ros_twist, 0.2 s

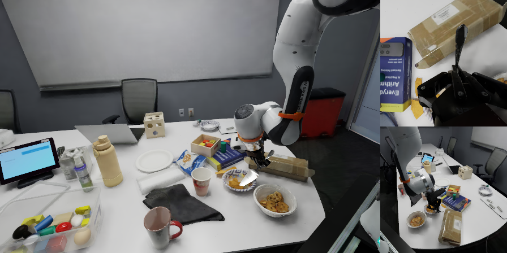R 437 -37 83, 4 -43 -90, -99 11 -9, 7. Camera 18 590 630, 77 -48 -42, -56 -83 -7

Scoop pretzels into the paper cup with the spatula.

twist: {linear: {x: 0.003, y: 0.006, z: -0.023}, angular: {x: 0.27, y: -0.04, z: 0.00}}
gripper: {position: 0.000}
